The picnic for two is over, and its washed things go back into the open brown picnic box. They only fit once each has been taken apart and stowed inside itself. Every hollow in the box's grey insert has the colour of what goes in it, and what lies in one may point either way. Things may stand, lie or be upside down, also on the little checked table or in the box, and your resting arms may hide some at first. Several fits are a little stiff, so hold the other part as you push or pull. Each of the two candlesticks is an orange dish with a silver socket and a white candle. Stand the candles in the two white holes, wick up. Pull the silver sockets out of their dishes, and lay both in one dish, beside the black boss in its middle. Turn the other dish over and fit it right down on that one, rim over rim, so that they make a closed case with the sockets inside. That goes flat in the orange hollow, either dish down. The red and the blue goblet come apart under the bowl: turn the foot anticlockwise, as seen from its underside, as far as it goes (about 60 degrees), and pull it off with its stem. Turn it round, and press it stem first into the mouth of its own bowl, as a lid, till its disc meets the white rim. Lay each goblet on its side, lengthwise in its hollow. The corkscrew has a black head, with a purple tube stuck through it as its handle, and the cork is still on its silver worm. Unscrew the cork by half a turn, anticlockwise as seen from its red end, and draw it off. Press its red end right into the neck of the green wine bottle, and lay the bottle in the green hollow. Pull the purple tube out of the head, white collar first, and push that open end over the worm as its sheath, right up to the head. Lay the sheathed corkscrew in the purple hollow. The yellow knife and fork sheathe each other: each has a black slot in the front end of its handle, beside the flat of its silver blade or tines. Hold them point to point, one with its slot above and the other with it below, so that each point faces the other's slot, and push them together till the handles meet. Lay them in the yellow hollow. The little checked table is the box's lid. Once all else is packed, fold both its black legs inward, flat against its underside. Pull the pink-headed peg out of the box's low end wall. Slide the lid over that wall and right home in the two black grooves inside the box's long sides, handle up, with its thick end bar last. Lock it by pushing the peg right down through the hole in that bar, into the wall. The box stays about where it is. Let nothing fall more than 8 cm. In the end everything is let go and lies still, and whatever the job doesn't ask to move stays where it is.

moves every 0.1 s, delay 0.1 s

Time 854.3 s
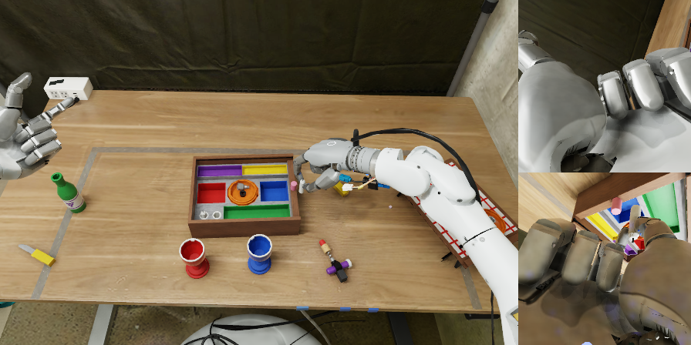C553 R528681382474597495536505407009e604634281 L414605377575460553515588545095e377619240

R474500501501493500494
R475501501500493500494
R471503500500492500494
R461504498500490500494
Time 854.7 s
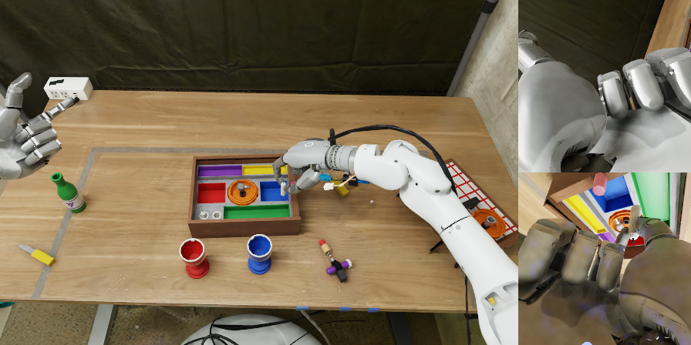C553 R516683381475597492546505411009e598636288 L414605377575460553515588545095e377619240

R475501500500493500494
R475501500501493500494
R471504499501492500494
R461505496500490500494
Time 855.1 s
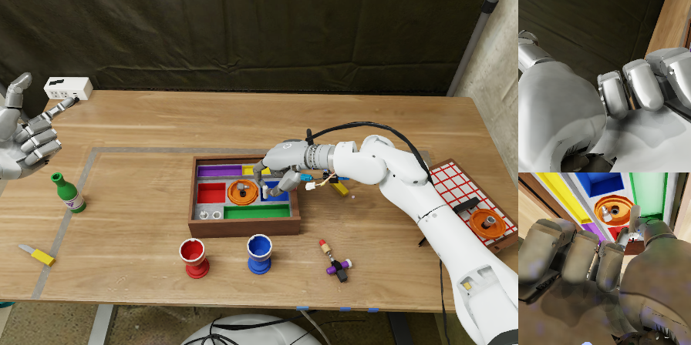C553 R505685380476597490555505417009e591636294 L414605377575460553515588545095e377619240

R474502499500493500494
R475501499500494500494
R471504498500492500494
R463506494500490500494
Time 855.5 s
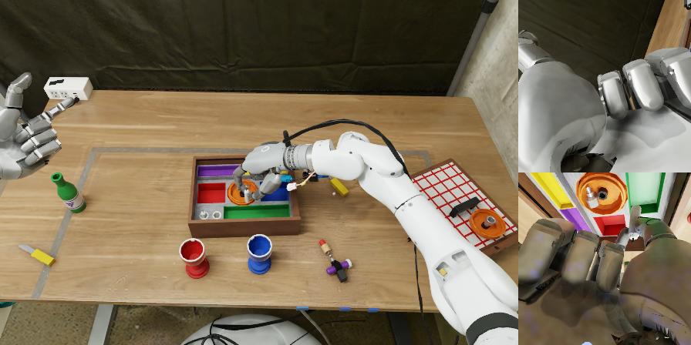C553 R494688379478597486564504423009e584635301 L414605377575460553515588545095e377619240

R475502498501494500494
R480502498501495500494
R481504497500495500494
R479505495500494500494
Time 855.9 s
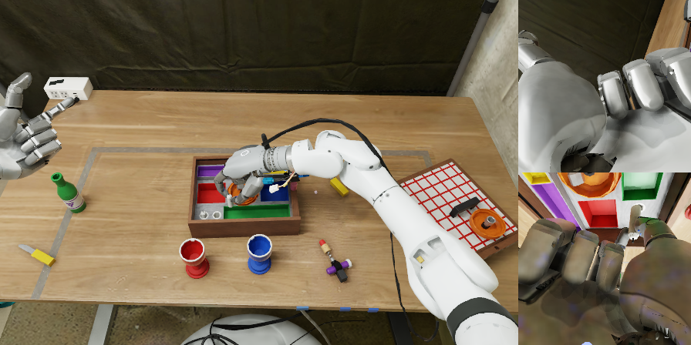C553 R484690377479597485571504429009e576634306 L414605377575460553515588545095e377619240

R482503497501495500494
R489501499
R493502499500498500494
R494505499
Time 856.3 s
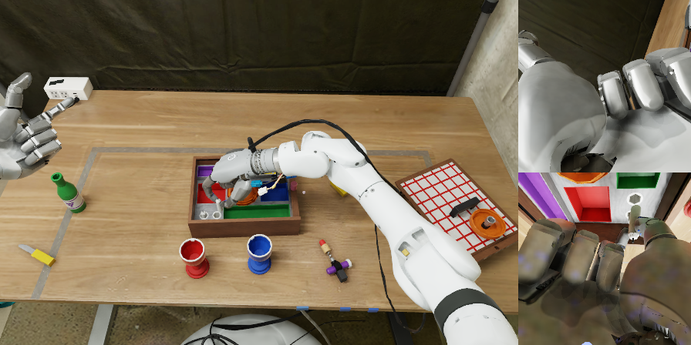C553 R478692375480597484574505433009e570632309 L414605377575460553515588545095e377619240

R495506499
R494505498500498500494
R496503499
R497504500
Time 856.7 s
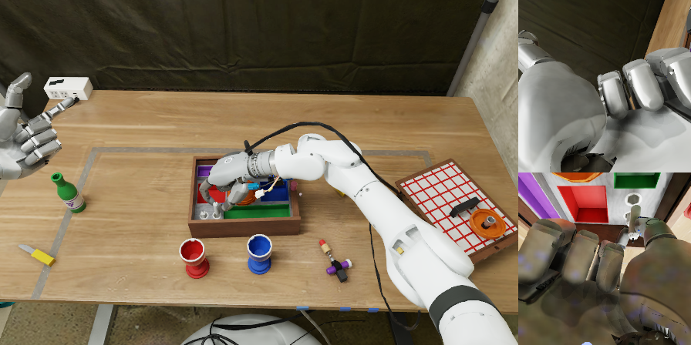C553 R476694375480596483576504435009e568632310 L414605377575460553515588545095e377619240

R499505501
R499504500
hold
hold
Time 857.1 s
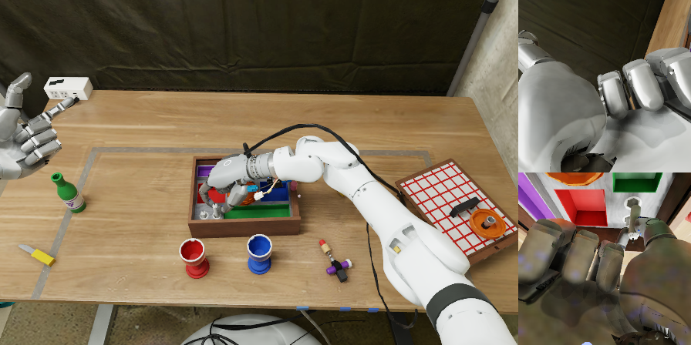C553 R476696375480596483576504435009e567631310 L414605377575460553515588545095e377619240

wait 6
R501503500502500499494
R502506501505500499494
R502506500504500499494
R503506499
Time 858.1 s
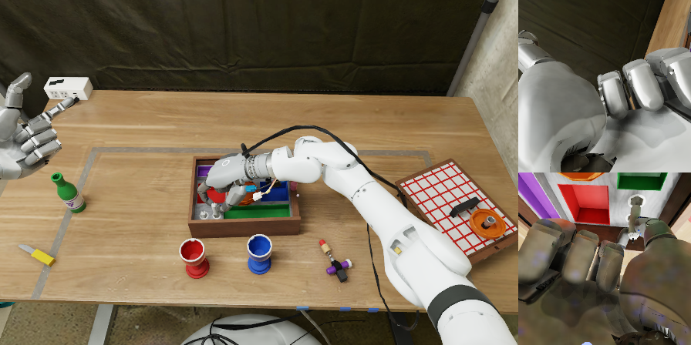C553 R475696375481597487576506436009e567632310 L414605377575460553515588545095e377619240

R502504499
R502504500
R502505500
R502506500
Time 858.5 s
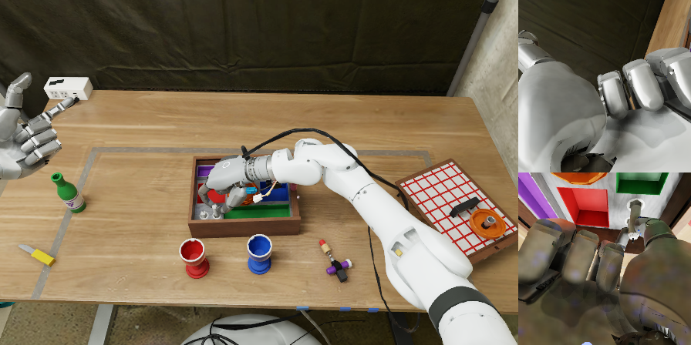C553 R476697375481597488576507436009e568632309 L414605377575460553515588545095e377619240

R501505499
R500506499
R500508499
R501510499
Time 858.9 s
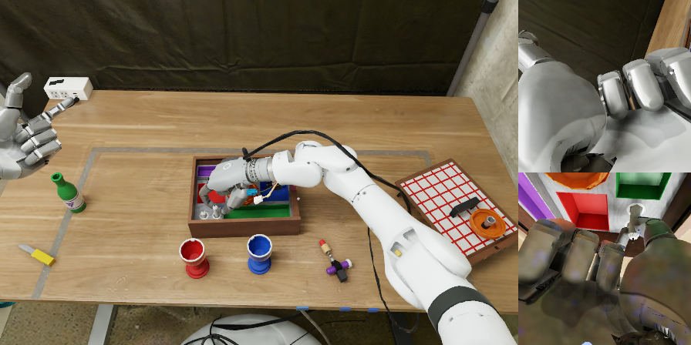C553 R476699375481597488576507435009e567632309 L414605377575460553515588545095e377619240

R502510499
R502509500
R502509500
R502507500
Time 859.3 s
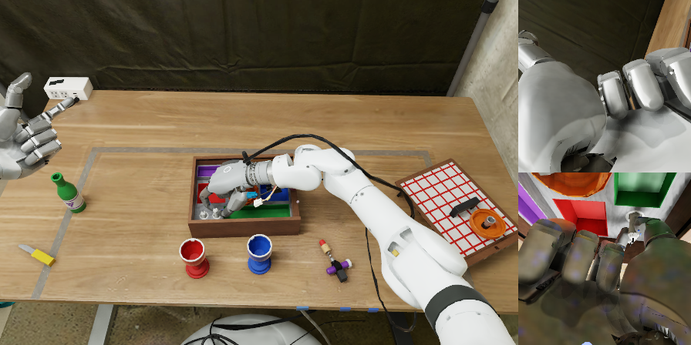C553 R476702375481597488576507436009e566632310 L414605377575460553515588545095e377619240

R502504499
R502502499
R501502499
R502502500
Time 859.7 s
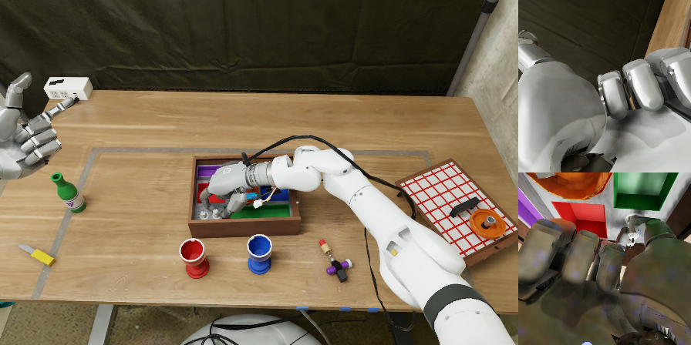C553 R476703375481597488576507436009e565632310 L414605377575460553515588545095e377619240

R502502500
R502502500
R502502500
R502502500
R501502500
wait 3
R501501500500500500515
R501501500500500500515
R501501499500500500512
R498497499
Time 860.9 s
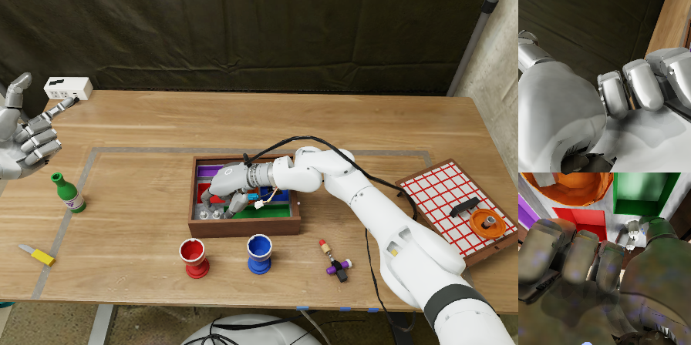C553 R477704375482597488576506435017e565632310 L414605377575460553515588545095e377619240

R498498500
R498498500
R498498500
R498493501
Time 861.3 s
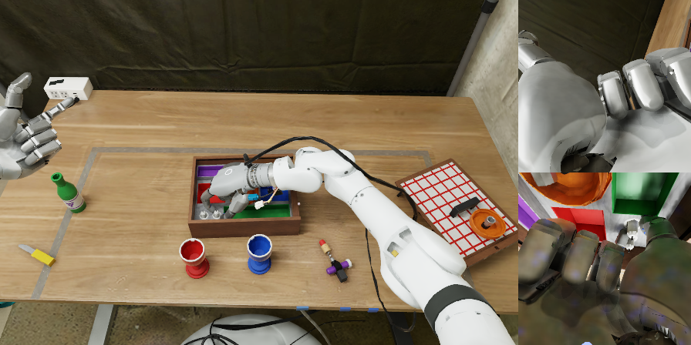C553 R477704375481597488576506435018e566632310 L414605377575460553515588545095e377619240

R499489501
R501482501
R503479501
R509480501500502499500
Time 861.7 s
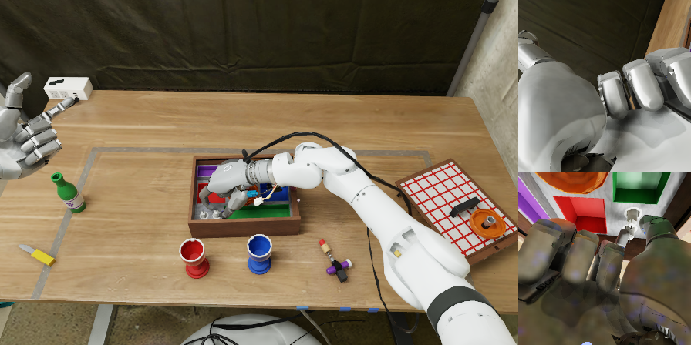C553 R476699375481597487576506436018e568633309 L414605377575460553515588545095e377619240

R514483500501504499500
R524485498501506498500
R532486496501506497500
R528489497501505497500
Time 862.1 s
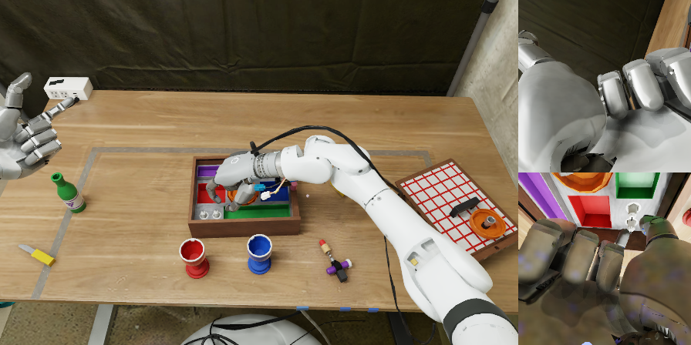C553 R483692375483598489573505431018e576635304 L414605377575460553515588545095e377619240

R529490498501506498500
R532489496501507497500
R538489497501508496500
R524493497501504498500
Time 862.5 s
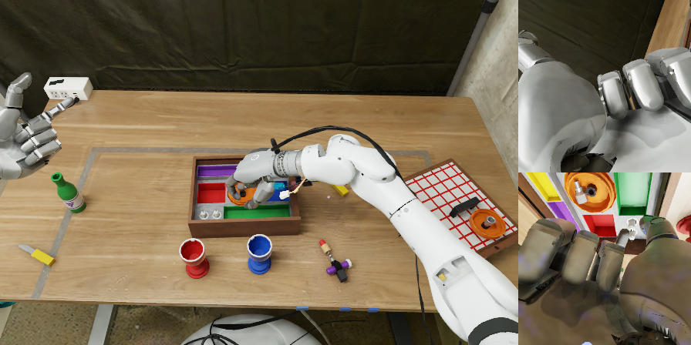C553 R495687374487599492566503425018e586637297 L414605377575460553515588545095e377619240

R524494497501504498505
R530492496501506497505
R537489497502508496500
R524494497501505498500
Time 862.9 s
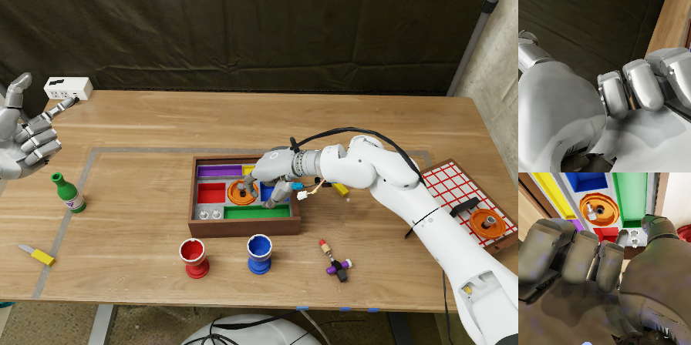C553 R506684373490599494560502420022e594636291 L414605377575460553515588545095e377619240

R524495496501505498500
R531493497501506497500
R538491497501508496500
R525495498501505497500
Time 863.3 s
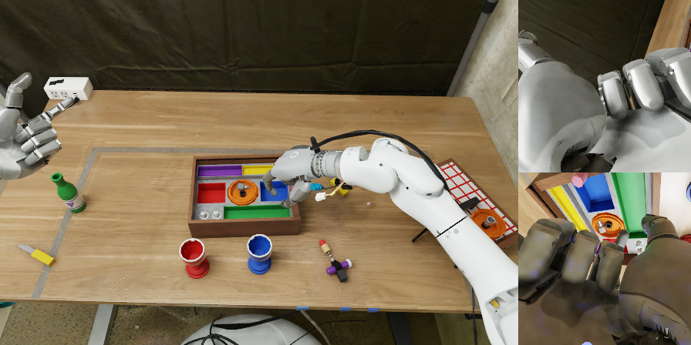C553 R517681372493600496554501416022e602635285 L414605377575460553515588545095e377619240

R524496496501505497500
R530494496501506497500
R539492497501508496500
R526496498500505497500
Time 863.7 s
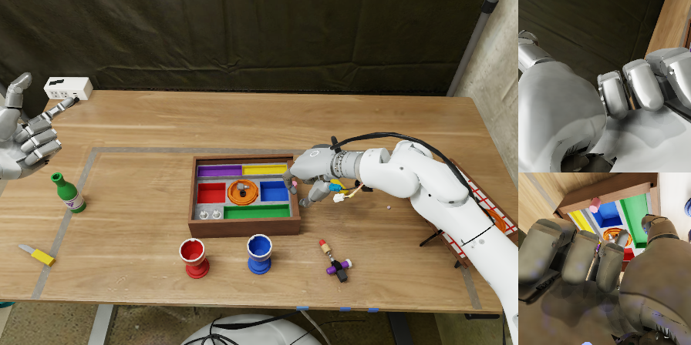C553 R528678371497600498546500411022e608632279 L414605377575460553515588545095e377619240

R525497497501505497505
R530496496501506497505e518483483
R538494496501508496500e521478480
R525497497501505497500
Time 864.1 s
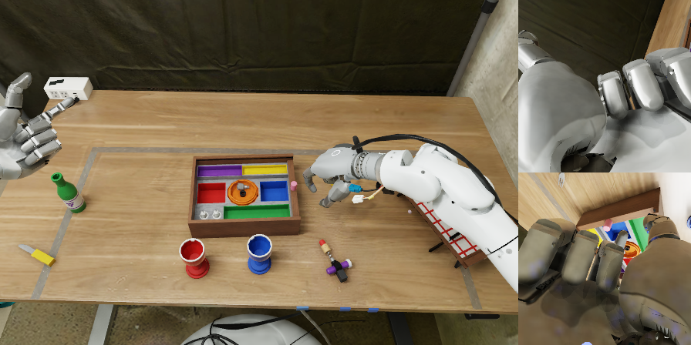C553 R540676371501600499538499408026e614627273 L414605377575460553515588545095e377619240

R524498497501504497500
R530497496501506497500
R539495497501508496500
R525498496500505497500
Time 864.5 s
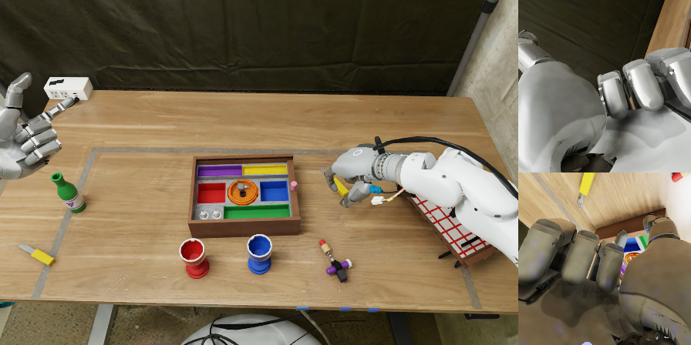C553 R551674370505600501531499405026e619621267 L414605377575460553515588545095e377619240

R525500496500505497500e503500485
R530498496501506497500e502503481
R537498496502508497500
R523501496500505498500
